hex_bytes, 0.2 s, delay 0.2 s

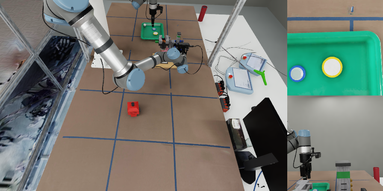R 299 740 1046, 4 -2 100, 100 0 -4, 47. L 111 870 1530, 6 100 0, -7 0 -100, 70. Camera 1005, 1 82 57, 100 -1 0

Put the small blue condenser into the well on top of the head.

80080080080080080074F7EF6EF8608187E17F833C
